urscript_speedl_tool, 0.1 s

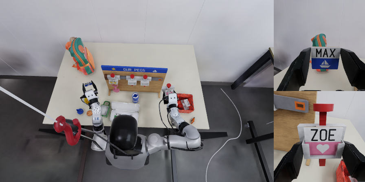R 219 881 444, -7 19 98, 99 -11 10, 56. L -297 811 466, -37 -23 90, 92 0 38, 47. Camera 1069, 1 89 46, 100 -1 0

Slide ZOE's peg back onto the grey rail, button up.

speedl(in_tool([0.026, 0.016, 0.048, -0.17, 0.16, 0.16]), a=5) # right
rq_move(207) # right
speedl(in_tool([0.000, 0.000, 0.000, 0.00, 0.00, 0.00]), a=5) # left
rq_move(248) # left
